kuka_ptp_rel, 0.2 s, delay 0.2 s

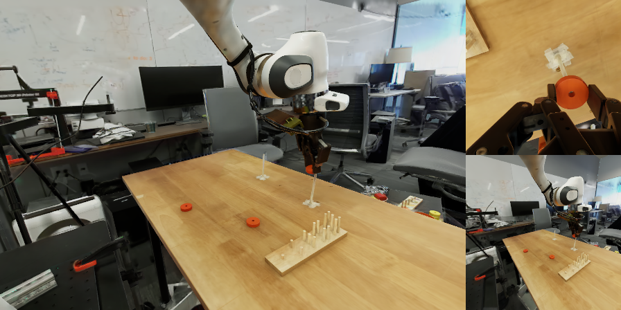R joints 14 40 -12 -96 16 145 12, 724 50 129, 17 5 -98, 31 94 10, 36. Camera 212 -358 371, 49 82 -30, 84 -53 -6

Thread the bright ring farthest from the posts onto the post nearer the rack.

PTP_REL {A1 -0.14, A2 0.26, A3 0.12, A4 0.35, A5 -0.10, A6 -0.07, A7 0.07}
GRIP(0.5)
